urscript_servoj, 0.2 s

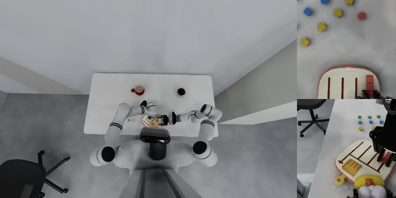R joints 56 89 -32 67 58 39 -172, 235 -86 26, 3 70 -71, 100 -4 0, 52. L joints -80 -118 157 53 105 61 56, 280 -8 32, 0 -4 -100, 74 -68 2, 14. Camera 46 22 1264, 30 -1 -95, -3 -100 0
servoj([0.9843, 1.5503, -0.5619, 1.1645, 1.0115, 0.6850, -3.0066]) # right
rq_move(40) # right
servoj([-1.3942, -2.0608, 2.7341, 0.9218, 1.8359, 1.0655, 0.9790]) # left
rq_move(197) # left

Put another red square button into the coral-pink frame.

rq_move(64) # right
servoj([-1.3932, -2.0536, 2.7328, 0.9235, 1.8320, 1.0664, 0.9859]) # left
rq_move(142) # left
